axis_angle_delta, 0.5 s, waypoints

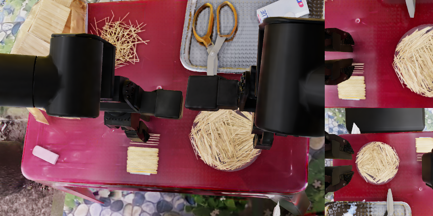R 334 -157 98, 0 16 -99, 100 -4 0, 14. L 359 94 14, 1 0 -100, -100 5 -1, 15. Camera 151 -197 875, 26 27 -93, 8 -96 -26

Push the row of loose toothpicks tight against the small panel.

right position: 0.0 0.0 0.0; gripper: 1.4
left position: -2.2 0.1 -0.1; rotation: 0.10 0.99 0.14 0.7; gripper: 1.5
